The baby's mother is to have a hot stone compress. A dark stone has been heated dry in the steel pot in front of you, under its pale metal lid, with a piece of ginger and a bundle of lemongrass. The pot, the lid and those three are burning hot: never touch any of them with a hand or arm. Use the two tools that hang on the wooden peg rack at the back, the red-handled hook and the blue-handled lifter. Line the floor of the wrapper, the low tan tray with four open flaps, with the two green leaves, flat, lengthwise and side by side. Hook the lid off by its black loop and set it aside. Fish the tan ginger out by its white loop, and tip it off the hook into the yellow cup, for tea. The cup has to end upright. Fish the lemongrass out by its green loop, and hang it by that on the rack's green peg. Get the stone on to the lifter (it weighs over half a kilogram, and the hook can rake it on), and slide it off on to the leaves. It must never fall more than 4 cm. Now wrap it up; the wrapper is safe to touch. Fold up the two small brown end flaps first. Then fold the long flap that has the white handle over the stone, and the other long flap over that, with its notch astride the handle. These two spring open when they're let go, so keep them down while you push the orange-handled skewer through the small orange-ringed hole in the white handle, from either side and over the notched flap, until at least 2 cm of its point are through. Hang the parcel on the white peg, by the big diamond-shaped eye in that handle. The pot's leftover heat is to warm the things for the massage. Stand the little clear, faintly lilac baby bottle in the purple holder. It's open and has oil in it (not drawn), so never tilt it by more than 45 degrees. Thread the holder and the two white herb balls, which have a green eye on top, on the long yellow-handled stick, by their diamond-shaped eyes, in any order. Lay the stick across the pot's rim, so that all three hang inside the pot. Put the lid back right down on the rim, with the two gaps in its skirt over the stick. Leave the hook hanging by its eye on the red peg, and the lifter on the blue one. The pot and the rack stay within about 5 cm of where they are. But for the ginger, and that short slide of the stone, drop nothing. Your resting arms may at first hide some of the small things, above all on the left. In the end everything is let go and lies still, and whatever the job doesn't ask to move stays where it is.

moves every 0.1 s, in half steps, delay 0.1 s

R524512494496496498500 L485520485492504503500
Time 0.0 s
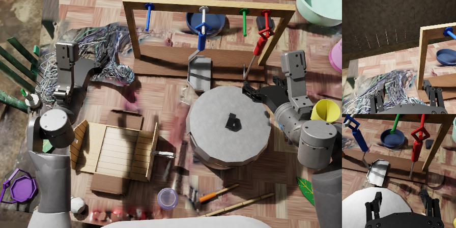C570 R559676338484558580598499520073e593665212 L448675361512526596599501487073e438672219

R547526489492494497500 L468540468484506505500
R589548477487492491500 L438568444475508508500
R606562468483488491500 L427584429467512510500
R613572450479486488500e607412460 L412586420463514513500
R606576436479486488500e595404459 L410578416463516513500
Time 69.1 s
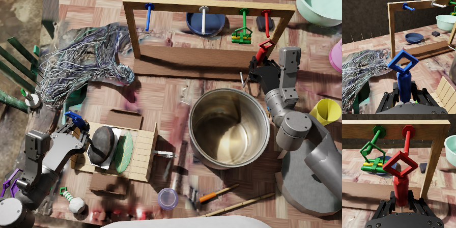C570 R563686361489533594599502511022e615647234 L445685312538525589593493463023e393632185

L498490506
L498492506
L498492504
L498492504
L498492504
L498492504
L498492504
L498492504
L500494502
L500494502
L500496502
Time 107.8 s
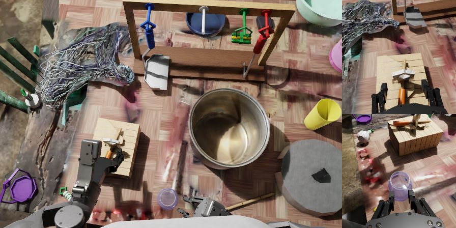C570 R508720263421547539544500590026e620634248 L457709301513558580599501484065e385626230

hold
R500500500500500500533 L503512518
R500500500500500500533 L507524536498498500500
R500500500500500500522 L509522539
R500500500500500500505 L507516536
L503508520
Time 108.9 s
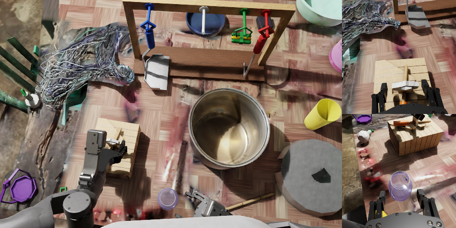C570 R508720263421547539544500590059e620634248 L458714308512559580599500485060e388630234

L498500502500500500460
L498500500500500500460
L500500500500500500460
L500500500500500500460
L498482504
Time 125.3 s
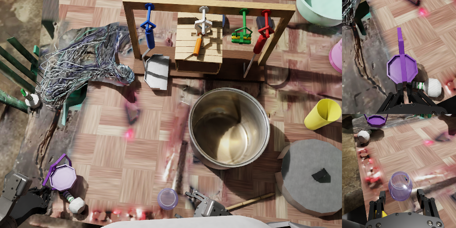C570 R508720263421547539544500590059e620634248 L419719274530573562590501456007e379596211

L637508502502504494494
L634508492502502494494
L635508482
L632508474500502496494
L632506472500504494494
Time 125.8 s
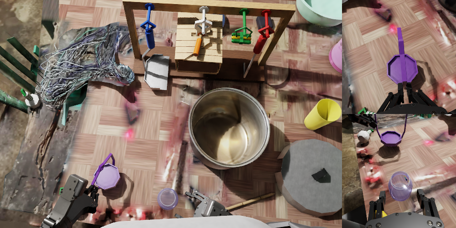C570 R508720263421547539544500590059e620634248 L451721274532570564589500455007e380613217

L610508470502502494494e525588506
L592508471504500494494e530582496
L554524476506496496494
L527532486508496495494
L505536490
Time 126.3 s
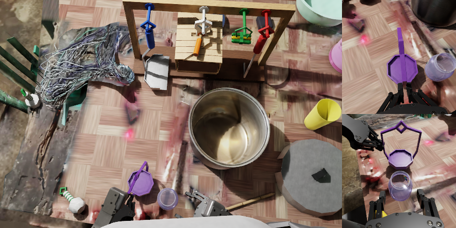C570 R508720263421547539544500590059e620634248 L474724270535565567589498455007e386632220

L501534492
L500522496
L502514496
L502510496
L502510496
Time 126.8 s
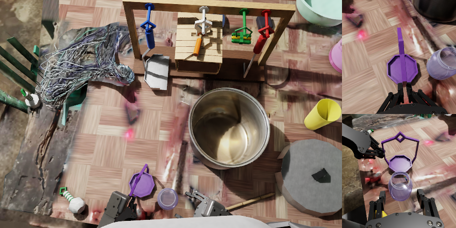C570 R508720263421547539544500590059e620634248 L474730269534565568590499456007e388637220

L502506496
L502502496
L502502496
L502502496
L502502494
L502502494
L502502496
L500502496
L500502496
L500502496
L500502496
L500502496
L500502496
R483510509 L500502496
R467522518 L500502496
R458524523
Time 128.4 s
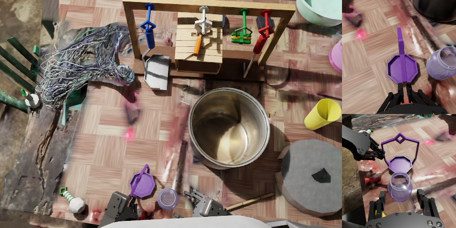C570 R507721264421547539544500590059e618636248 L474730269534564568590498456007e389637220

R457526521
R463520517
R471516510
R486510505
R494504500
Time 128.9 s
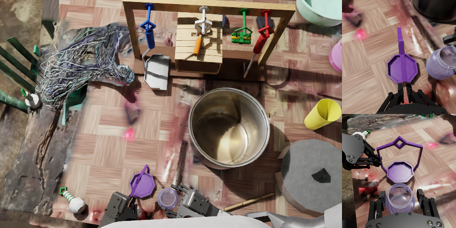C570 R498726269421547539544500590059e611642252 L474730269535564568590498456007e389637220

hold
hold
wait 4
R500500498500500500460
R500500500500500500460
R500500500500500500460
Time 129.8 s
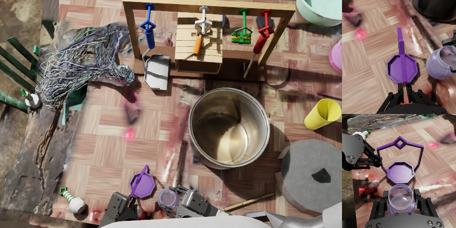C570 R498726269421547539544500590043e611642252 L474730269535565568590498456007e389637220

R500500500500500500462
R500500500500500500462
R500500500500500500462
R496480504
R493460509
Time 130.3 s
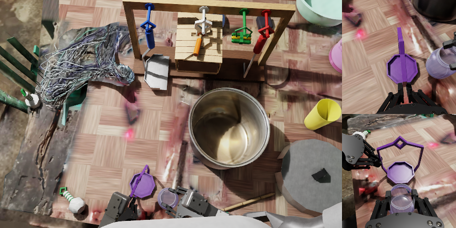C570 R498726269421547539544500590038e610643253 L474730269535565568590498456007e389637220

R468464526
R445484540
R433492541
R435496537
R446498528
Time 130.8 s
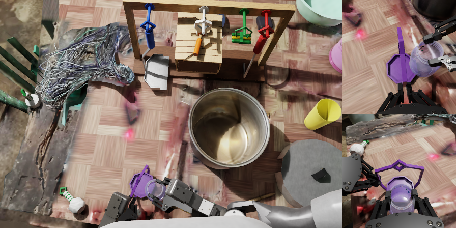C570 R487722275421548539544500590038e606644256 L474730269535565568590498456007e389637220

R458500523e472520504
R467502518e478516500
R473502514
R484502507
R494502502
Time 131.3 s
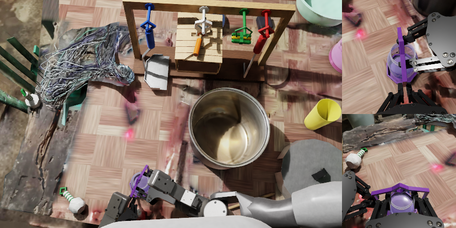C570 R478722280421547539544500590038e599648258 L474730269535565568590498456007e389637220

R500506500
R500506500
R500508500
R498508500
R500510498
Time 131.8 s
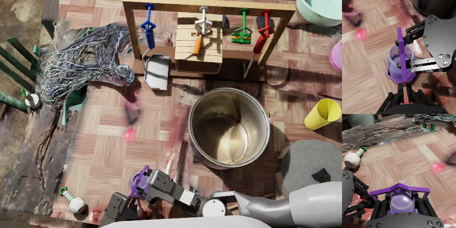C570 R477724280421547539544500590038e598649258 L474730269535565568590498456007e389637220

R500510498
R500506498
hold
hold
hold
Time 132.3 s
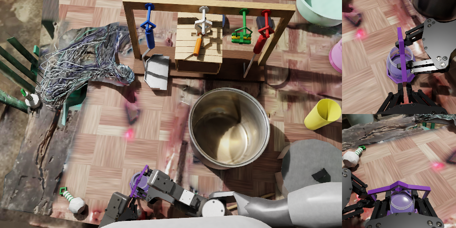C570 R477725281421547539544500590038e597649258 L474730269535565568590498456007e389637220

R500500498502500500514
R500500500502500500512
R500502500500500500510
hold
hold
hold
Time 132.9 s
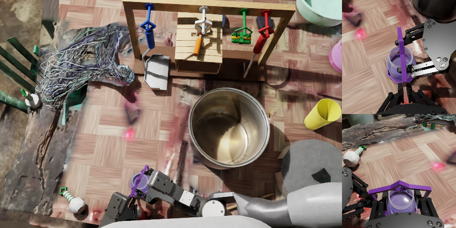C570 R477725280421547539544499590049e598649258 L474730269535565568590498456007e389637220

hold
R523494488
R546490477
R568490475490510501500
R574490474480520503500
R581492480464536505500
R583496488454548505500
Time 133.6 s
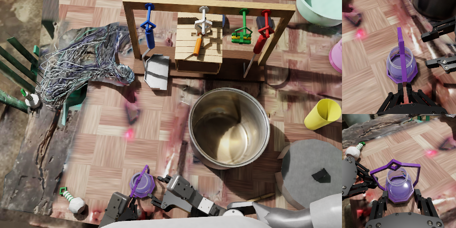C570 R493723274426551543556514582049e609644251 L474730269535565568590498456007e389637220

R580494500454554505500
R581498504454556503500e542484447
R575498507456558503500e535486451
R573502505456558503500
R564502501458558503500
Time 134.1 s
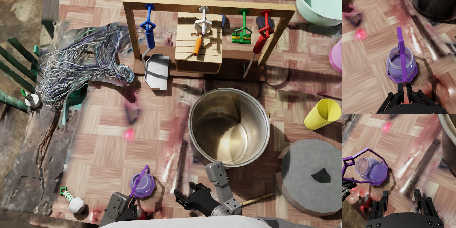C570 R512724275446568550584540537049e618641241 L474730269535565568590498456007e389637220

R560502502458558503500
R550504494458558503500
R548506492460558503500
R537510483462558503500
R533512482462560501500e490524475
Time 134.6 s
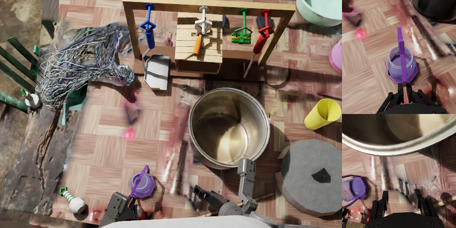C570 R527726273471586542585544471049e620641236 L474730269535565568590498456007e389637220

R522514472462560503500e482532473
R520516468462562503500
R515518461464558501500
R513518463466554499500
R507514463472546498500
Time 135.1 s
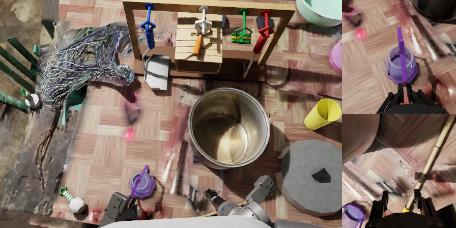C570 R533732263489598518549521416049e615648231 L474730269535565568590498456007e389637220

R506510469478538500500
R504508474484526501500
R505506484490516499500
R501502492494508498500
Re497506490
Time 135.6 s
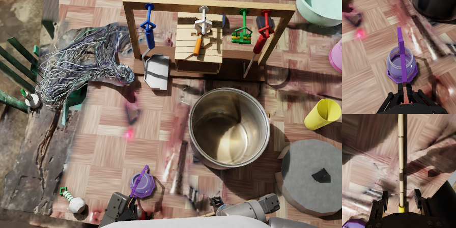C570 R534733258493599508530510405049e612651229 L474730269535565568590498456007e389637220

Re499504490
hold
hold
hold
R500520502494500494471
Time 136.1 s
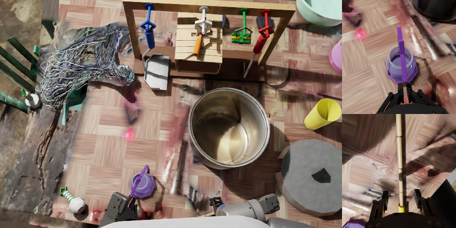C570 R534733258493599507530509405049e611652228 L474730269535565568590498456007e389637220

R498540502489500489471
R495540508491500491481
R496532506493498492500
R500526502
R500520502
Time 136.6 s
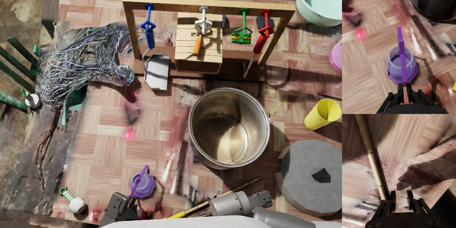C570 R534741258500600500530500405021e606656231 L474730269535565568590498456007e389637220

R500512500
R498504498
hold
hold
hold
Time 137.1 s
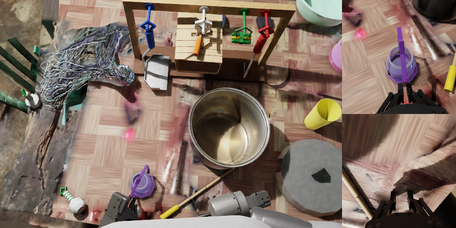C570 R534743258500600500531500405021e605657232 L474730269535565568590498456007e389637220

hold
R491476511502502500504
R482454521
R457462549504510504500
R443480568506520504500
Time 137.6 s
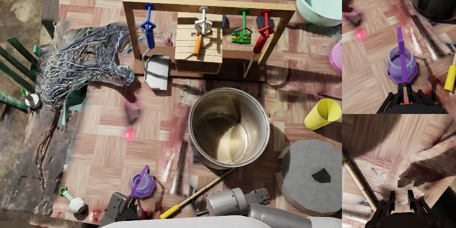C570 R530738262500600501527501404024e602657235 L474730269535565568590498456007e389637220

R448496562506520502500
R460504551506514502500
R480516528502508500500
R491524515e486506503
R498526504
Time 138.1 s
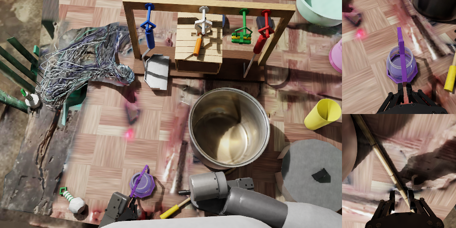C570 R521739272499600504516504401024e593661240 L474730269535565568590498456007e389637220

R500526500
R500516498
R502506498
hold
hold
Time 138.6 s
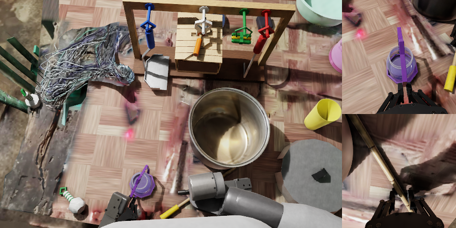C570 R521743272500600504516504401024e592662239 L474730269535565568590498456007e389637220

hold
R500500500500500500476
R500500500500500500476
R500500500500500500486
R500500500500500500492
R500500500500500500492
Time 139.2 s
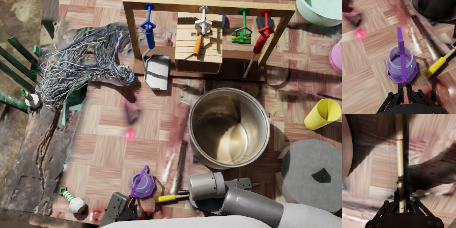C570 R521743272499600504516504401009e593662239 L474730269535565568590498456007e389637220

R500500500500500500492
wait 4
R506478498504496502492
R510456495510490503492
R526448494523474508492
R536450495535460511492
R562466491539454507492
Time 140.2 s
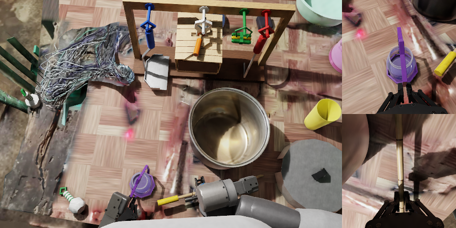C570 R524735273493598517529518406009e602657236 L474730269535565568590498456007e389637220

R576476492540452503492
R600482501538452497492
R613484504534448494492
R621472507529444492492
R619458505523442492492e566342477
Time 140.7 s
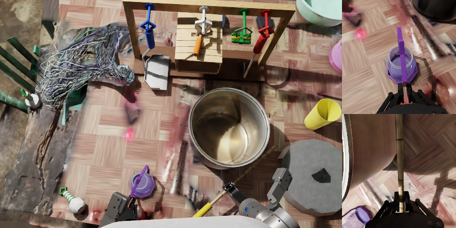C570 R545728275476587544565548441009e627632225 L474730269535565568590498456007e389637220

R606442500518442495492
R594434493514440499492
R567430487510438503492
R551432482508438505492
R516438473505438508492
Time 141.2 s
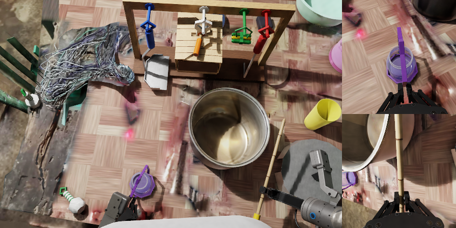C570 R565712272450579534583556493009e636596222 L474730269535565568590498456007e389637220

R496448466503440508492
R453468459500440506492
R429490455498438502492
R392512454500438496492
R381534461503440486492
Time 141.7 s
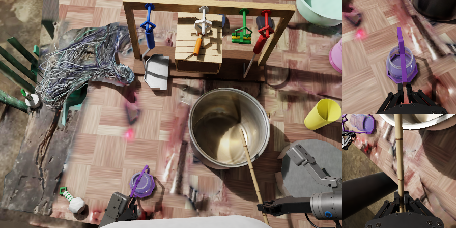C570 R556705260437578499572558538009e635595223 L474730269535565568590498456007e389637220

R384538470507442479492
R399538483510446473492
R425528493512448469492
R444520496514448469492
R462510503512456475492
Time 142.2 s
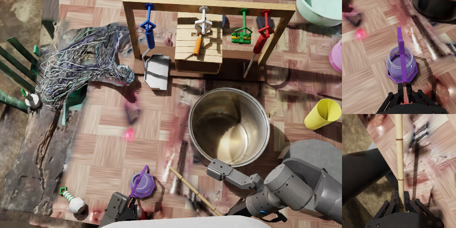C570 R533716251470592476555537575009e625631237 L474730269535565568590498456007e389637220

R491504513514458473492e447468648
R488504525511474483492
R476504530508488493492
R485504515
R494502504e491490519
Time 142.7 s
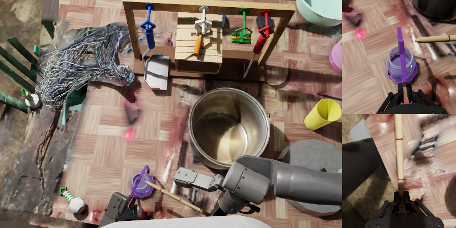C570 R529717254486596478543526586009e614632258 L474730269535565568590498456007e389637220

Re497488514
hold
hold
hold
R496498500500500498492
R492498501
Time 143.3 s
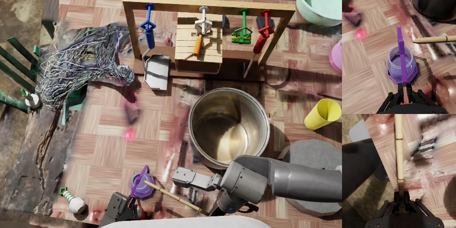C570 R528717254486596477543526586009e613630261 L474730269535565568590498456007e389637220

R490500505500498498492
R490500503e479474540
R488500507e475468546
R489500515
R485500513
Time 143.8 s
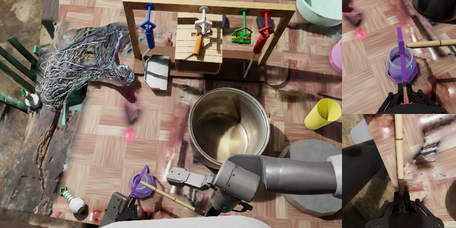C570 R525717255487596477542526587009e609627268 L474730269535565568590498456007e389637220

R483500511e474482532
R483500511e471474538
R485500513
R467500518
R452500524e443486542
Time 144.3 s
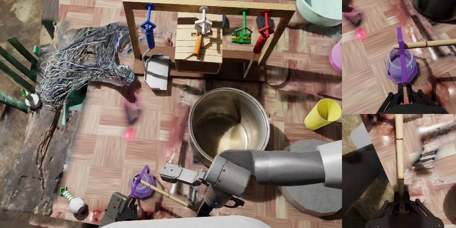C570 R520717257488596476543527586009e601624275 L474730269535565568590498456007e389637220

R438498535e429480549
R437498539
R433500539
R431500539
R429500537e420482530
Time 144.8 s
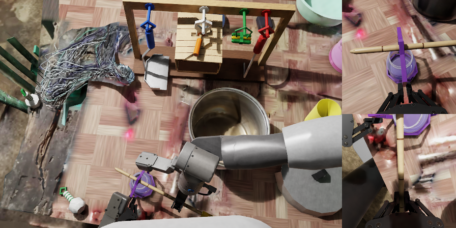C570 R505717265488596477543526587009e587622283 L474730269535565568590498456007e389637220

R430498535e418474528
R433498539
R433500537
R446500528
R459500521e448484508
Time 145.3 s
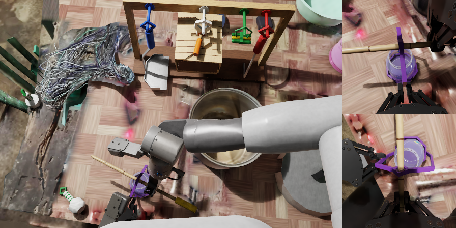C570 R488717273488597477542526587009e569620288 L474730269535565568590498456007e389637220

R479500510e466482506
R495498508
hold
hold
L500500500500500500526
L500500500500500500526
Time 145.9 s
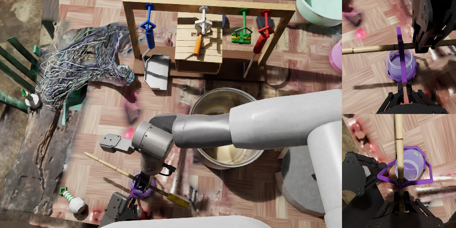C570 R484717275487597477542526587009e564618288 L474731269534565568590498456010e389637220

L502498502500500500521
L502498502500500500505
L502496504
L502496504
L502496504
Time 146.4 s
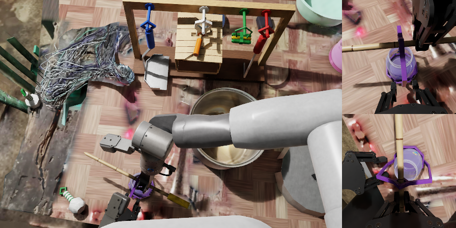C570 R484717275487597477542526587009e564618288 L474731268534566567590499456031e388636219

L493478484
L483458465
L440458478504484500500
L402464505506470498500
L383478545508466501500
L379488577512466505500
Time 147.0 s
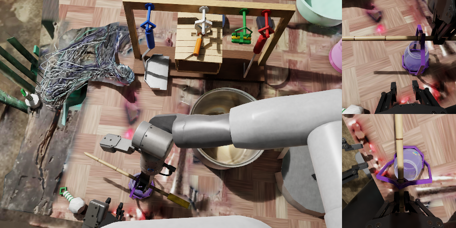C570 R484717275488597477542526587009e564618288 L459724266525564573595499468031e384628216

L381488601516466505500
L384488609516466505500
L390486614516468505500
L396484618516468505500
L399484622516464505500
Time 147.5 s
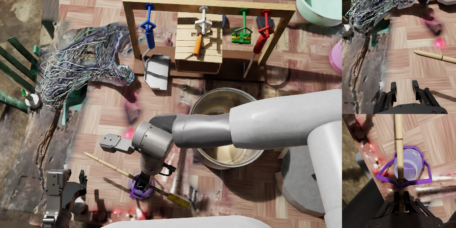C570 R484717275488597477542526587009e564618288 L429723289497556583600505500031e383624218

L405484623516464503500e513532511
L405486625514464501500e517540515
L404492619512462499500
L409494623512460497500
L411496627510460495500
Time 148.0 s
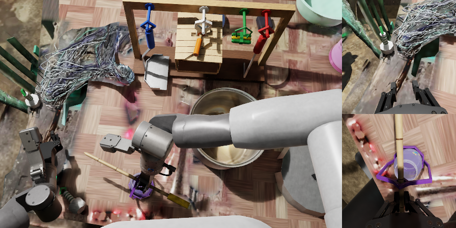C570 R484717275488597477542526587009e564618288 L403723318468549581594505534031e387632223

L426500612508466495500
L437504597506472494500
L457508567504484496500
L471504548504494500500
L488504523
